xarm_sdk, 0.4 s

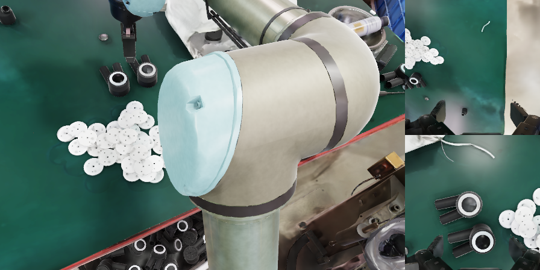R 698 -70 146, 0 0 -100, -99 15 0, 88. L 372 322 447, 51 0 -86, -2 100 -1, 87. Camera 82 7 781, 44 -26 -86, -28 -95 14
right.set_servo_cartesian([697.6, -70.3, 145.6, -179.8, 0.2, -98.7])
right.set_gripper_position(850)
left.set_servo_cartesian([371.5, 321.9, 446.8, -179.1, 30.4, -178.6])
left.set_gripper_position(847)

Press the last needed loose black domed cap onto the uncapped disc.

finish()
